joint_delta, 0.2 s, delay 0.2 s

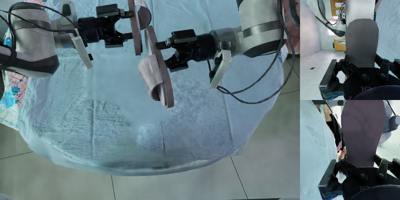R joints -17 22 18 -129 77 91 -60, 441 -32 227, -21 98 -1, -1 1 100, 83. L joints 29 31 -35 -122 -90 109 60, 564 28 224, 14 -99 0, 0 0 -100, 84. Camera 72 1 706, 44 -2 -90, -2 -100 2

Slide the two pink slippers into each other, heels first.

R515532507539525524510460 L498485485470463515525460
